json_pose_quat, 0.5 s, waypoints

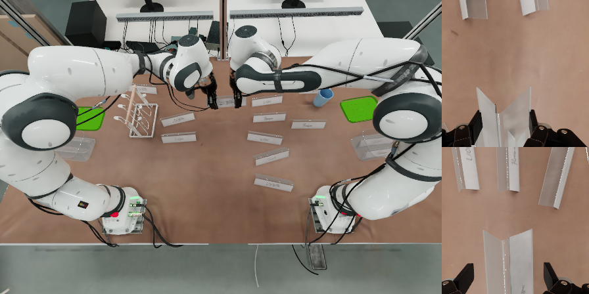R 472 -50 209, -1 0 -100, -100 -5 1, 88. L 464 53 201, 0 -20 -98, 100 5 -1, 61. Camera -53 22 936, 35 1 -94, -1 -100 -1
{"right": {"position": [0.472, -0.050, 0.209], "rotation": [0.002, 0.725, -0.689, -0.005], "gripper": 0.088}, "left": {"position": [0.464, 0.053, 0.201], "rotation": [0.072, 0.684, 0.722, -0.072], "gripper": 0.061}}

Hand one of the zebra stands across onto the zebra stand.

{"right": {"position": [0.460, -0.106, 0.241], "rotation": [0.002, 0.728, -0.686, -0.003], "gripper": 0.089}, "left": {"position": [0.463, 0.111, 0.206], "rotation": [0.074, 0.685, 0.721, -0.073], "gripper": 0.020}}
